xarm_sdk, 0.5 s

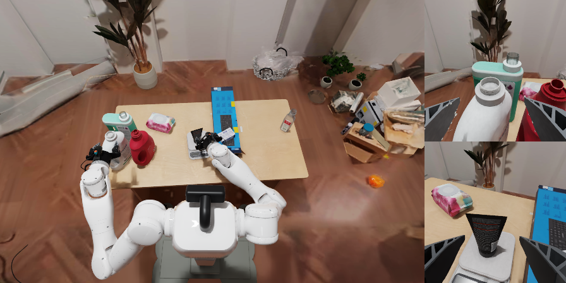R 519 21 179, 78 36 -52, 42 -91 0, 71. L 398 479 304, 93 13 -35, 13 -99 0, 75. Camera -179 -6 1351, 50 -2 -87, 0 -100 2
right.set_servo_cartesian([519.0, 21.1, 179.0, -179.9, -59.0, 25.0])
right.set_gripper_position(723)
left.set_servo_cartesian([397.7, 478.9, 304.3, 179.8, -69.5, 7.9])
left.set_gripper_position(763)

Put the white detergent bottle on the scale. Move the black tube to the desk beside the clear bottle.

right.set_servo_cartesian([517.4, 29.9, 178.9, -179.6, -59.0, 25.2])
right.set_gripper_position(734)
left.set_servo_cartesian([398.6, 478.8, 305.9, 179.9, -69.7, 7.5])
left.set_gripper_position(771)
